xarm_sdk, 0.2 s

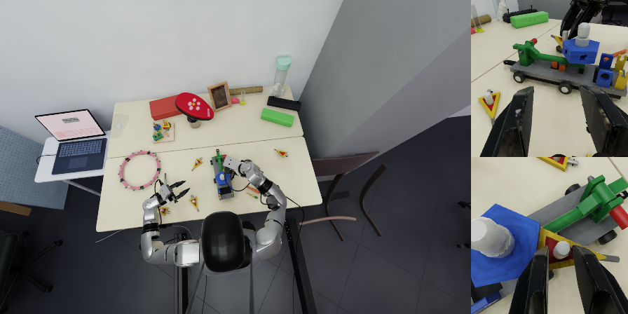R 347 -16 97, 30 64 -71, 92 -40 3, 20. L 276 187 121, 49 -86 -14, -87 -49 0, 37. Camera 45 -41 994, 38 -2 -93, -9 -100 -2
right.set_servo_cartesian([347.5, -16.4, 96.7, 177.4, -44.6, 68.4])
right.set_gripper_position(205)
left.set_servo_cartesian([275.8, 187.4, 120.7, 179.4, -81.7, -59.9])
left.set_gripper_position(389)

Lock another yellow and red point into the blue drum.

right.set_servo_cartesian([341.3, -26.6, 109.9, 177.3, -44.5, 68.6])
right.set_gripper_position(190)
left.set_servo_cartesian([275.9, 187.4, 120.7, 179.7, -81.7, -60.3])
left.set_gripper_position(392)
